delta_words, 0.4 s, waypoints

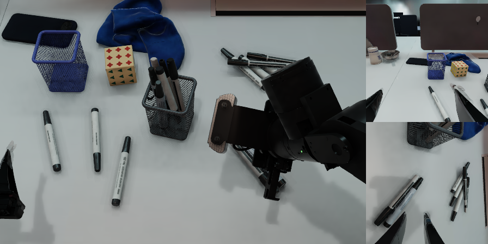R 106 569 332, -22 83 51, 23 -46 86, 24. L -304 528 275, 4 1 100, 100 -1 -4, 88. Camera 687, -2 85 53, 100 2 0

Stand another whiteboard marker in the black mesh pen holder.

R right 36 down 33 near 27 tipnear 9 cw 24 tipleft 23 close 1 L tipaway 0
